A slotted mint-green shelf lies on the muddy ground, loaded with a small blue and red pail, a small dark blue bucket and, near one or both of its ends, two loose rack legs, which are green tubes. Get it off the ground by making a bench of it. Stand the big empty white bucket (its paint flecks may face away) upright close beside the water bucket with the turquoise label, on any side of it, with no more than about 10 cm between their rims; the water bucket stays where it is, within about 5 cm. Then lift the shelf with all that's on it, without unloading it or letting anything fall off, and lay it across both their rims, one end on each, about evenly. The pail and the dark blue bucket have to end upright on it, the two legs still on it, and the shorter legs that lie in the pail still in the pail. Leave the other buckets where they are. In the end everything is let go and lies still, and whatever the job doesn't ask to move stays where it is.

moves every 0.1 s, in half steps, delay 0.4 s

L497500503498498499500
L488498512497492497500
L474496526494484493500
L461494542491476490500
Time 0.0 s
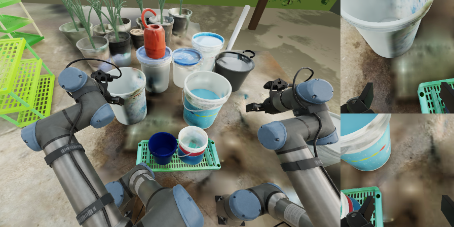C550 R610635368503586550600499494088 L430636379503586551600502491087

L451498555488468486500
L444502568486462486500
L437508578486456486500
L433514587486454486500
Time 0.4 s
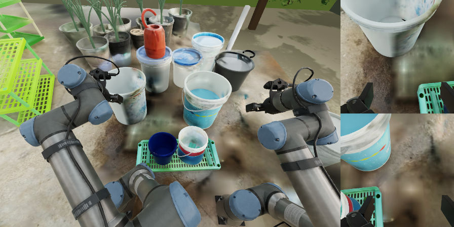C550 R610635368503586550600499494088 L427636382502587549600499498087

L434520596486452488500
L438528598488454488500
L442534597489454491500
L449540591490458492500
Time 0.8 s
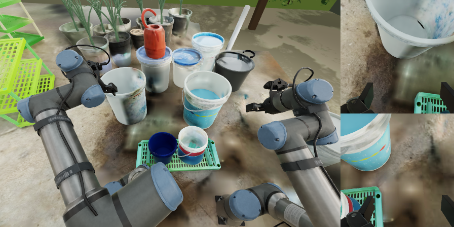C550 R610635368503586550600499494088 L416636394499591541597491523087

L456538586492462494500
L466536572493468497500
L475528555494474498500
L487520536498484499500
